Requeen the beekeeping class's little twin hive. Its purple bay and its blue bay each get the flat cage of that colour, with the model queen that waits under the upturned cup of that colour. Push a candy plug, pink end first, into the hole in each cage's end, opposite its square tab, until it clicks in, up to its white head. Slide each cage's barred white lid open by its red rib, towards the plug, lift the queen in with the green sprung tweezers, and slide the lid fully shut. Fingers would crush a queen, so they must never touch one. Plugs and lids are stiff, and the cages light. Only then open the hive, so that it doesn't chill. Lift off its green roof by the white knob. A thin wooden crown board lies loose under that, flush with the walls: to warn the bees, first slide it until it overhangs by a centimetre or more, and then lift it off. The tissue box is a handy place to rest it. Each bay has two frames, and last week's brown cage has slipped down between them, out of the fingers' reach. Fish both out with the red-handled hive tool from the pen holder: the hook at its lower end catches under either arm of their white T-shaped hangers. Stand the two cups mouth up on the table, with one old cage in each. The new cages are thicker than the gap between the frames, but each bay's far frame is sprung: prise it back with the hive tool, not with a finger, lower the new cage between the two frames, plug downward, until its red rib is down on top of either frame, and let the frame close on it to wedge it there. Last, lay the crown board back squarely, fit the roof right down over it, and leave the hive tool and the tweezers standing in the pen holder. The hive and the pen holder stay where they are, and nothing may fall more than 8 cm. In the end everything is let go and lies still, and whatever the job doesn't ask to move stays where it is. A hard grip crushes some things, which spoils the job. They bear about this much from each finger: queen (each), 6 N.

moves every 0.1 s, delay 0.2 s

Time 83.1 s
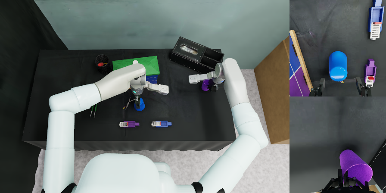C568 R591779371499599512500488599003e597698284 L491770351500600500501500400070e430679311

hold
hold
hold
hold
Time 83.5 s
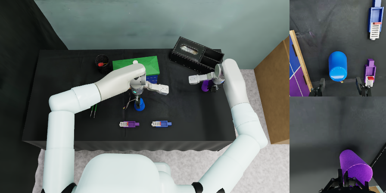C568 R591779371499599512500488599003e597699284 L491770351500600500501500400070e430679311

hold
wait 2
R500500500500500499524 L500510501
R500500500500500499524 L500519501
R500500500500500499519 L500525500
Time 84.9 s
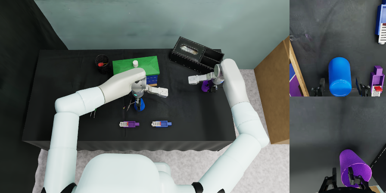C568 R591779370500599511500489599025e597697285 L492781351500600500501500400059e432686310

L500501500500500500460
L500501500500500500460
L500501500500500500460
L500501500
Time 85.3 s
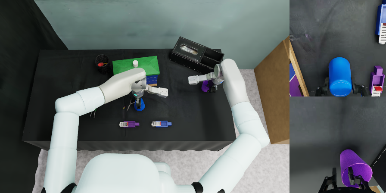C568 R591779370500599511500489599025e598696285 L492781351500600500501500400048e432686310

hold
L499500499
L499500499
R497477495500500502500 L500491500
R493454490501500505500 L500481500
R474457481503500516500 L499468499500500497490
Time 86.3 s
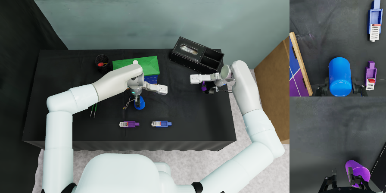C568 R574763359468593515505486599027e608692271 L492768350512599501499501400048e420682308

R453490460500500528500 L491487480498499469490
R453490460499499528500 L491488481499499470490
R452491459499499529500 L490488481499499470490
R452491460499499529500 L490488480499499470490
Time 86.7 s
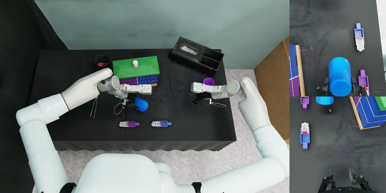C568 R554758344432572516510488599031e615692258 L490762343553585500499501400048e394689297

R452492459498498528500 L489489482499498471490
R451492458498498528500 L489489481499499471490
R450492458498498529500 L489490482499499471490
R449493458497497529500 L489491482498499471490
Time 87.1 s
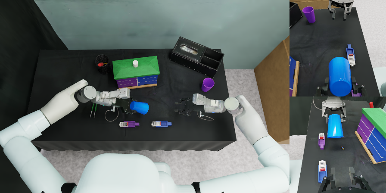C568 R533751330409537515513492599031e616694252 L488755336584555500499501400048e380697283

R447493459497496529500 L489491482498499471490
R450496474498497518500 L490493484499499475490
R455501489498498507500 L492496487499499479490
R466498497500499503500 L495497491499500485490
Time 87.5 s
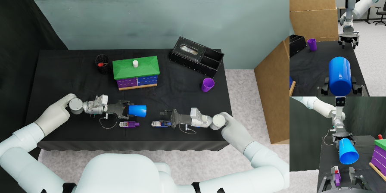C568 R513748316401503512512499599031e614700253 L484750329599516500500501400048e376704274

R475499497 L497498493499500489490
R487501497e496510501 L498498497499500494490e502510495
R495500498e498507499
hold
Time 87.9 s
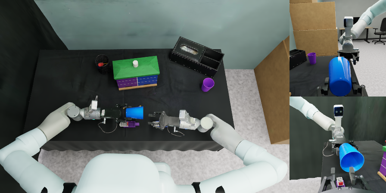C568 R503748316401501511511499599031e612705257 L483749326600500500500500400048e376709271

hold
hold
R492500500500499501500
R484500501
R480501502
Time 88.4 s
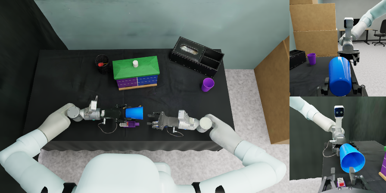C568 R502748316401500511511499599031e611707257 L483749326600499500500499400048e376710271

R480500502
R480499501
R480499501
R488499500
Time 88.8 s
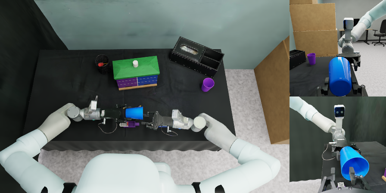C568 R495748317401500511511500599031e609709260 L483749326600499500500499400048e376710271

R495499499
R500501500499500499468
R500501500499500499468
R500500500500500500480
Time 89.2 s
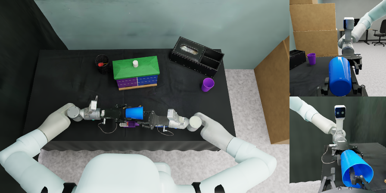C568 R491748317401500510510500599020e608711261 L483749326600499500500499400048e376710271

hold
hold
hold
L500500500501500500523
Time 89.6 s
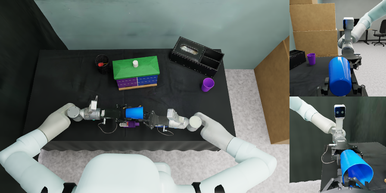C568 R491748317401500511511500599004e608711261 L483749326600499500500499400048e376710271

L500500500500500500523
L500500500500500500520
L500499500500500500506
hold
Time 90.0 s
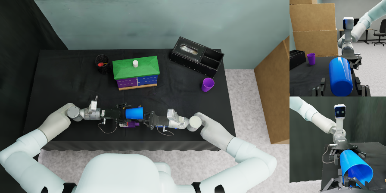C568 R491748317401500510510500599003e608710261 L483749326600499500500499400069e376710271

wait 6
R525503503500501493497 L479503502503501503500
R550507506501501485497 L457506503506501506500
R566510514502503477497 L455514511514503514500
R565511518502503472497 L465520515520506520500
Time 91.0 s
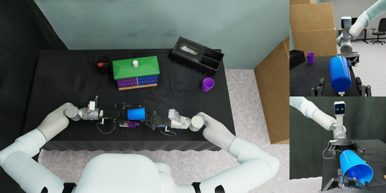C568 R500750317401510510510500599003e611706258 L475749326600503498498503400070e375708270

R564510520503502470497 L473517518522509521469
R564508520503502471498 L474517517522510522469
R564508520503502471498 L476517517522512521478
R564509520502501471498 L476516517521513520494
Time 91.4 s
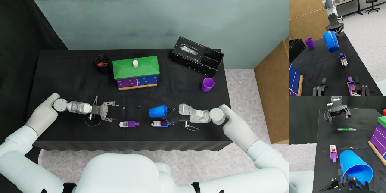C568 R526757323414549513511494599003e617694250 L463759331593535492481529406044e373702271

R564508521502501471498 L477517517520515520500
R564508521502501471498 L477517516519517520500
R563508520501500471498 L478518516517519520500
R562508520500500471498 L478518516515520520500
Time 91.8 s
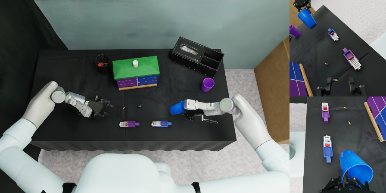C568 R553763330443581514508488599003e617690249 L452767337576564488451545425039e375699277

R561508520500500472498 L478518516514522519500
R561509520500500472498 L478518515513523519500
R552514516499500476498 L478519514510523519500
R542517513498499480498 L478519514509524519500e521490525
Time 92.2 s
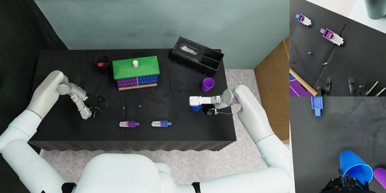C568 R580767337481597513502487599003e616690253 L442775343550585484420539455039e381697285

R524520506498500488498 L477519515507525519500e525489526
R508519503499500496498 L476518515505526520500
R501520500 L481516513503523517500
R501521499 L485515510502520514500
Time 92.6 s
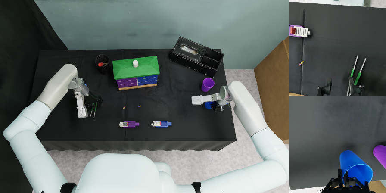C568 R591774341499599512499488599003e615692258 L431783349518597482402516490039e389694293

R501514498 L489511507501514510500e520478518
R501506498 L488506506501510509500
L491502504501505505500
L497501501
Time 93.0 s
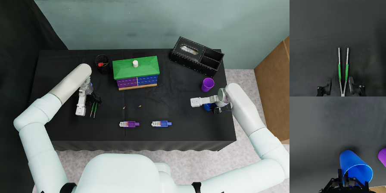C568 R591779340499599511499489599003e614693259 L427788352499598483401501512039e397691300

hold
hold
hold
hold
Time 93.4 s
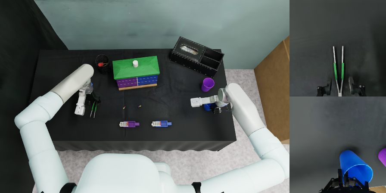C568 R591779340499599511499489599003e614693259 L426788353498599483401500513039e399689301

R500500500500500500524 L500506500
R500500500500500500524 L501511501
R500500500500500500518 L502513500
L502511500
L502507500e507496504
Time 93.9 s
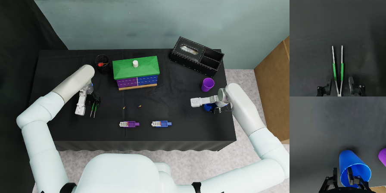C568 R591779340499599511499489599025e614693259 L426791353497599483401500514039e400690301

L502507499e507494505
L498506501
L498507501
Re501493501 L500507500
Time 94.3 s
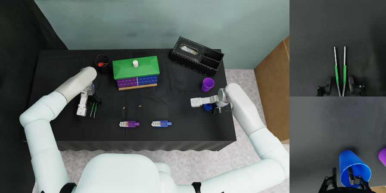C568 R591779340499599511499489599025e614693259 L426794353498598483401500514039e402690302

Re501493501 L501505499
R501497501 L501502500e504496502
L501500501500500500477e504493503
L500500501500500500477
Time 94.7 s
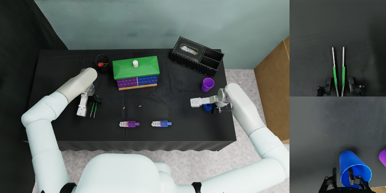C568 R591779341499599511498489599025e614692260 L426795353498598483401500513039e403691303

L500500500500500500484
hold
hold
hold
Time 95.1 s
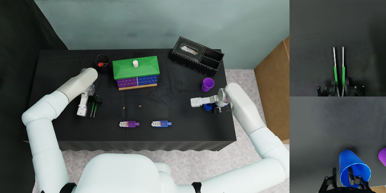C568 R591779341500599511499489599025e614692260 L427795353498598483401500514020e404690303

L500500500500500500507
hold
hold
R499481497 L506480501501501499500
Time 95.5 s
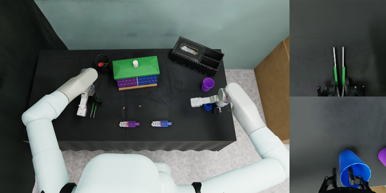C568 R591779340500599511499489599025e615691259 L426795353497598483401500514020e403688303

R498461495501501501500 L511459501502503498500
R481464498504506511500 L529454506507508495500
R465479498505511520500 L545462507511512492500
R461492495503512522512 L558471504512515490500
R461496494502512523512 L560475505513515489500e499483499
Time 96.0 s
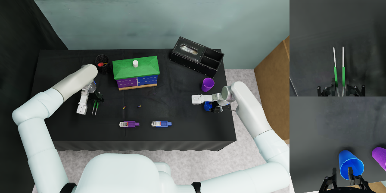C568 R583768339485598515509486599025e616689254 L437781354503600490403505523020e400680302

R460497494501511523509 L562482504513515490500e504488502
R461497494500511523500 L560486504514516492500
R465498495499509521500 L565492503515516492500
R472499494498507518500 L566496502515516492500
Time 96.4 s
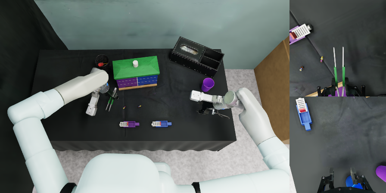C568 R565765337456587522530491595037e618688249 L461773357516598508411511545020e400676302

R479500496499505513500 L566504500515516493500
R485501496499504509500 L565508501515515494500
R492502497499502504500 L556513498513513495500
R498502498 L547515498511511496500
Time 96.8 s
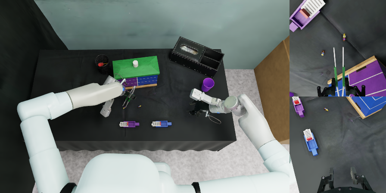C568 R556764336441577526539499592037e618688247 L487773360529592526424506564020e406680305

L533514498508508498500
L524512499505505499500
L511506500503502500500
L503503499
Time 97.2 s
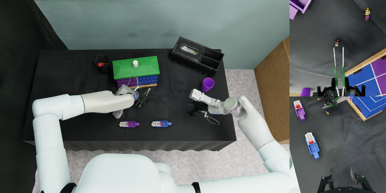C568 R555765336441577526539500592037e618688247 L502777360537587533432500573020e413684307

hold
hold
hold
L500504498500505500500
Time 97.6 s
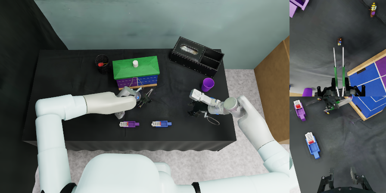C568 R555765336441577526539500592037e618688247 L502778359537587534433500574020e414685308

L500507496500508500500
L498507498500506500500
L498506499500504500500
L499507500500503500500
L499505500
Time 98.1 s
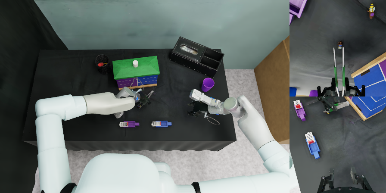C568 R555765336441577526539500592037e618688247 L503781358540587530440500580020e414685308

L500505500
L500506500
L500505499
L500502499
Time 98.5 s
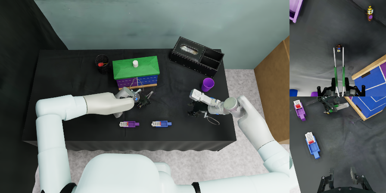C568 R555765336441577526539500592037e618688247 L502783358540586530441499581020e415686308

L501500500500500500490
hold
L501500500500500500491
L500500501500500500494
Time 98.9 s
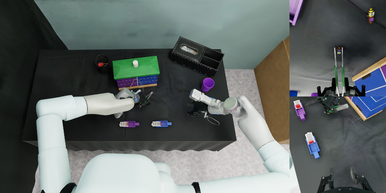C568 R555765336441577526539500592037e618688247 L502783358540587530441500581016e415686308

L500500500500500500494
L500500500500500500494
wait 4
L500498500
L500497500
L500489500
L500481500
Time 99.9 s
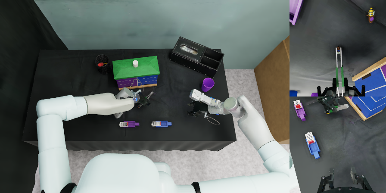C568 R555765336441577526539500592037e618688247 L502783358540587530441500581015e415686308

L505471498500502500490
L509467494500505500490
L521472483500510500490
L530480474500514501490
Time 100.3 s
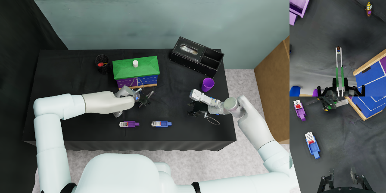C568 R555765336441577526539500592037e618688247 L504774356541587528444500583015e415682308

L537489468500517501490
L538492468500517501490
L536498468500517501490
L536500468500517500490
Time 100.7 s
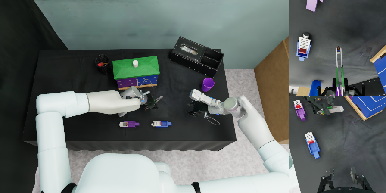C568 R555765336441577526539500592037e618688247 L517769344545588518462500593015e421678309

L535505469500516499490
L535507469500516499490
L530511473500514499490e522514501
L525512477501512499490e518517500
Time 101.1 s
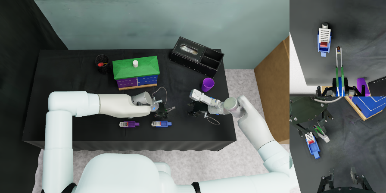C568 R555765336441577526539500592037e618688247 L531770331548587507485500599015e430678310

L518510483500508499490
L514506487499506499490
L507503495
L502502499
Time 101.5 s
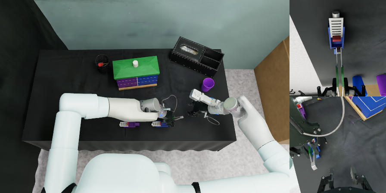C568 R555765336441577526539500592037e618688247 L539774324550586501499500600015e436682311

hold
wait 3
L499505500
L498509500
L498511499
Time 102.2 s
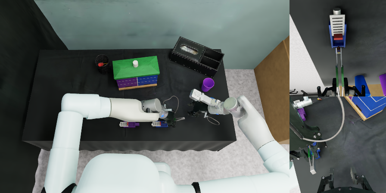C568 R555765336441577526539500592037e618688247 L540775324550586500499500600015e438683310

L500511500
L500510500e499515499
L500509500e497516499
L500506499
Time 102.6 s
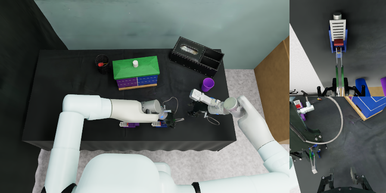C568 R555765336441577526539500592037e618688247 L540779324550587501500499600015e438685310

L500506500
L500506501
L500507500
L500504500e498510499
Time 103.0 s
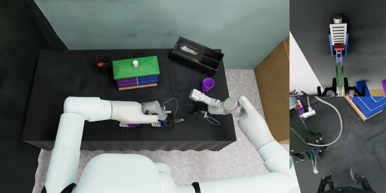C568 R555765336441577526539500592037e618688247 L540782323550586500499500600016e437689310

Le497508499
L500500500499499500509
hold
hold
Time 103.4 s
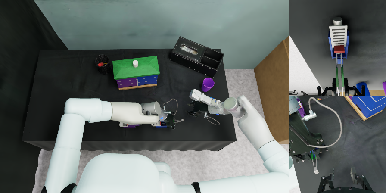C568 R555765336441577526539500592037e618688247 L540783323550586500500500600016e437691310

hold
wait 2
L503490500500500500509
L507481500
L505472503501498500500
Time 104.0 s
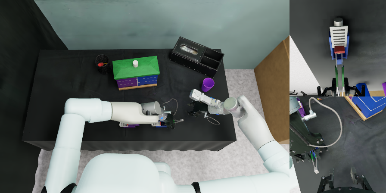C568 R555765336441577526539500592037e618688247 L540782323550587500499500600017e437690310

L501469504501497500500
L474482518500488501500
L450497531500479503500e455511497
L436507537499475503500e448518493
